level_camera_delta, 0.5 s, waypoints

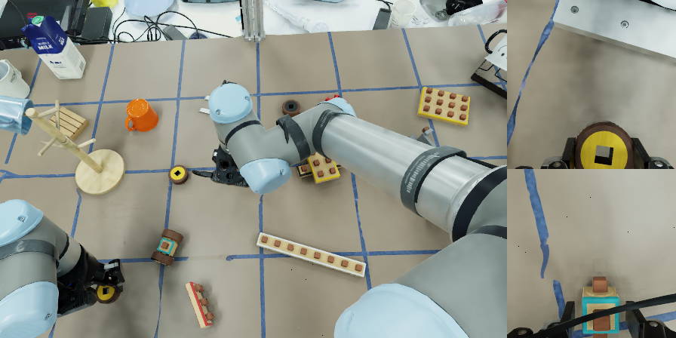R -64 770 341, 0 100 0, -98 0 18, 49. L -364 753 56, 8 97 -24, -94 0 -33, 52. Camera 802, -5 91 42, 100 5 0

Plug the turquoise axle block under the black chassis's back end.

R500513500500500500499 L500500500500500500460
